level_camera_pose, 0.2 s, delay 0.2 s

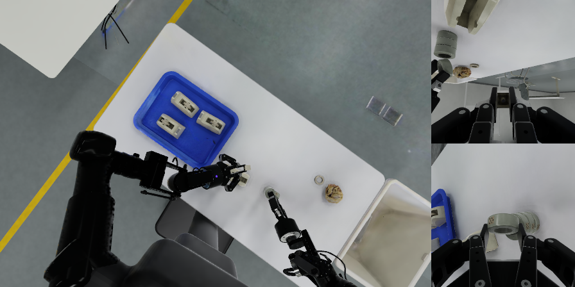R 225 916 -179, -16 73 66, 49 64 -59, 44. L 97 855 -62, 81 57 15, -18 1 98, 17. Camera 1003, 0 100 3, 100 0 0
R556729205484573566549564441044 L524714234581557515482501598017

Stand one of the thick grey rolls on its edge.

R557727205484572567596528493000 L524714234581557515482501598011
